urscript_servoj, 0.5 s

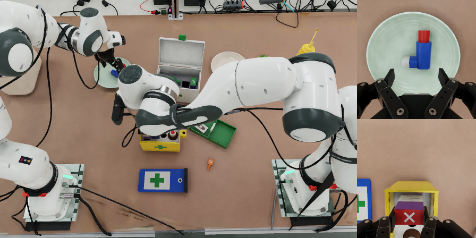R joints 77 31 -4 -93 1 123 -14, 185 131 157, -1 0 -100, 100 -5 -1, 45. L joints -12 25 -8 -119 5 145 5, 551 326 61, 0 0 -100, -48 -88 1, 84. Camera -231 7 1070, 44 -1 -90, -3 -100 0
servoj([1.3477, 0.5348, -0.0632, -1.6241, 0.0232, 2.1512, -0.2407]) # right
rq_move(126) # right
servoj([-0.2053, 0.4406, -0.1332, -2.0848, 0.0864, 2.5236, 0.0894]) # left
rq_move(13) # left

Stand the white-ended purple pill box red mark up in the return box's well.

servoj([1.3466, 0.5437, -0.0612, -1.6311, 0.0232, 2.1695, -0.2406]) # right
rq_move(240) # right
rq_move(12) # left
